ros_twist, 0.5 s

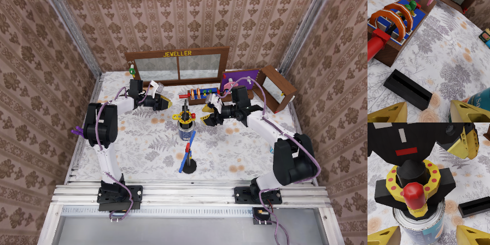R 311 -72 189, 17 88 -44, 98 -22 -5, 43. L 432 96 117, 17 -92 -36, -78 -35 52, 33. Camera -172 -22 947, 50 4 -86, 2 -100 -4

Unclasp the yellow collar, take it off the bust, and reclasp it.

right_twist: {linear: {x: 0.002, y: -0.001, z: 0.001}, angular: {x: 0.01, y: 0.01, z: -0.02}}
right_gripper: {position: 0.044}
left_twist: {linear: {x: -0.048, y: 0.012, z: 0.024}, angular: {x: -0.29, y: 0.60, z: 0.13}}
left_gripper: {position: 0.032}
